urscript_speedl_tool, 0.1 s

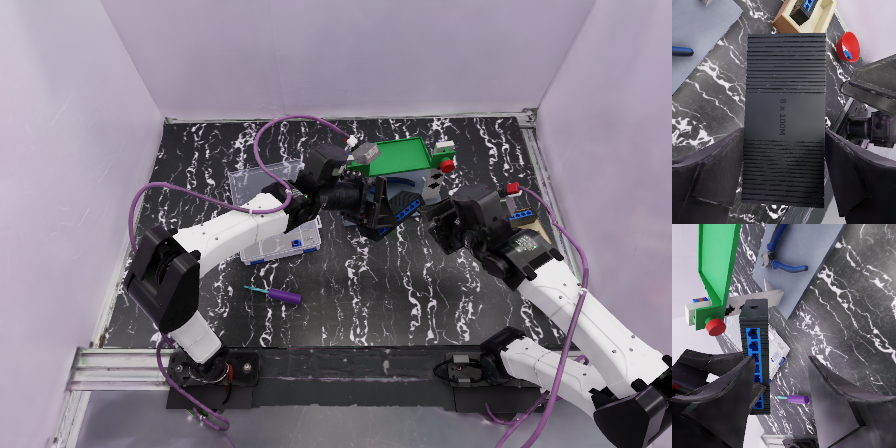R 178 724 440, -13 63 77, 47 72 -51, 48. L 82 743 463, 82 50 28, 55 -57 -61, 67. Camera 939, -2 86 51, 100 2 0

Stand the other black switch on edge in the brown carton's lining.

speedl(in_tool([-0.008, -0.016, 0.005, 0.01, 0.00, 0.06]), a=5) # right
rq_move(114) # right
speedl(in_tool([0.000, 0.000, 0.000, 0.00, 0.00, 0.00]), a=5) # left
rq_move(107) # left
